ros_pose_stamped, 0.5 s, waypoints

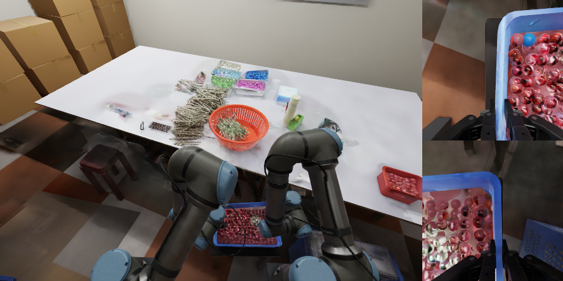R 352 -368 475, 9 0 -100, 4 -100 0, 11. L 294 -13 471, 17 1 -99, 3 -100 0, 16. Camera -109 -2 1603, 70 2 -72, 4 -100 0
right_pose: {position: {x: 0.3523, y: -0.3684, z: 0.4751}, orientation: {x: 0.999, y: 0.021, z: 0.045, w: 0.001}}
right_gripper: {position: 0.0111}
left_pose: {position: {x: 0.2938, y: -0.0132, z: 0.4708}, orientation: {x: -0.996, y: -0.016, z: -0.084, w: 0.004}}
left_gripper: {position: 0.0165}

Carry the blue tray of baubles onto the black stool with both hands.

right_pose: {position: {x: 0.3515, y: -0.3670, z: 0.4628}, orientation: {x: 0.999, y: 0.021, z: 0.044, w: 0.003}}
right_gripper: {position: 0.0000}
left_pose: {position: {x: 0.2949, y: -0.0106, z: 0.4607}, orientation: {x: -0.996, y: -0.017, z: -0.084, w: 0.004}}
left_gripper: {position: 0.0000}
